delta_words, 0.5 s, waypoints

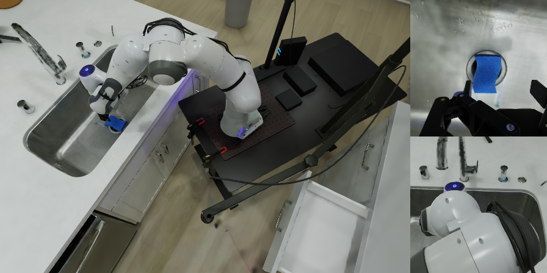R -497 1099 660, -3 100 -1, -32 -2 -95, 88. Camera 1230, 0 90 43, 100 0 0

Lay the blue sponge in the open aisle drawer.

R left 34 down 35 away 21 tipaway 2 cw 5 tipleft 3 open 1
